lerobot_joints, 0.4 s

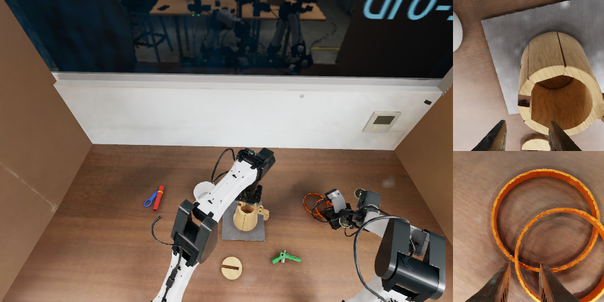R joints -24 106 52 -11 -32 -43, 388 -322 43, 55 34 -76, 46 -88 -5, 20. L joints -36 128 124 -86 -7 -24, 365 19 154, 7 10 -99, -21 -97 -11, 30. Camera -45 70 889, 66 1 -75, 3 -100 1
{"right_j1.pos": -23.8, "right_j2.pos": 105.6, "right_j3.pos": 52.4, "right_j4.pos": -11.1, "right_j5.pos": -32.0, "right_j6.pos": -43.4, "right_grip.pos": 22, "left_j1.pos": -35.5, "left_j2.pos": 127.6, "left_j3.pos": 123.9, "left_j4.pos": -86.2, "left_j5.pos": -7.1, "left_j6.pos": -23.5, "left_grip.pos": 32}

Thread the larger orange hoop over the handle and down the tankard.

{"right_j1.pos": -22.2, "right_j2.pos": 107.8, "right_j3.pos": 51.6, "right_j4.pos": -7.6, "right_j5.pos": -31.6, "right_j6.pos": -42.4, "right_grip.pos": 21, "left_j1.pos": -35.5, "left_j2.pos": 127.6, "left_j3.pos": 123.9, "left_j4.pos": -86.2, "left_j5.pos": -7.1, "left_j6.pos": -23.5, "left_grip.pos": 33}
